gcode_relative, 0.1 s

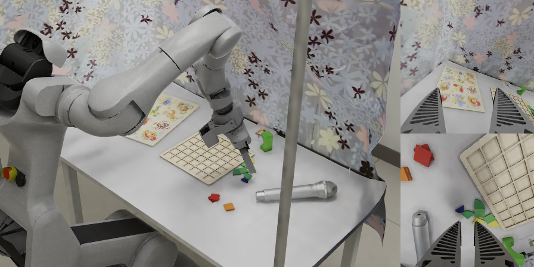R 561 -186 42, 31 -20 -93, 54 84 0, 30. L 360 267 171, 93 2 -36, 14 -94 31, 119. Camera -683 -1147 1235, 60 57 -57, 69 -73 0

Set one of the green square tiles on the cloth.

T1 G91 G1 X-1.0 Y0.2 Z-4.7 A-0.1 B0.1 C0.4 S0.0
